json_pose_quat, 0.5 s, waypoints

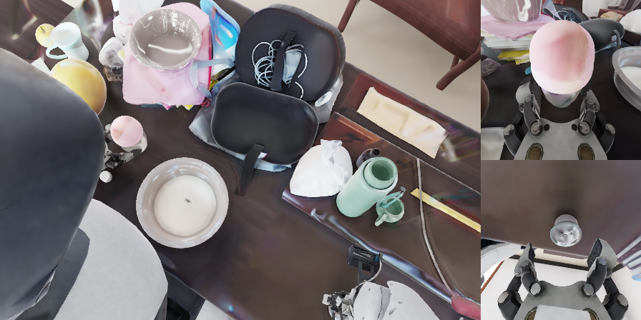R 244 -438 93, -1 2 -100, 26 -96 -2, 105. L 304 253 58, 92 -36 -15, -36 -93 1, 77. Camera 151 -205 1007, 27 17 -95, 55 -84 0
{"right": {"position": [0.244, -0.438, 0.093], "rotation": [0.009, -0.991, -0.132, 0.006], "gripper": 0.105}, "left": {"position": [0.304, 0.253, 0.058], "rotation": [0.126, 0.746, -0.136, 0.640], "gripper": 0.077}}

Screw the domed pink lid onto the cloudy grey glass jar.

{"right": {"position": [0.241, -0.447, 0.087], "rotation": [0.002, -0.990, -0.143, -0.002], "gripper": 0.106}, "left": {"position": [0.304, 0.253, 0.057], "rotation": [0.125, 0.746, -0.136, 0.640], "gripper": 0.038}}
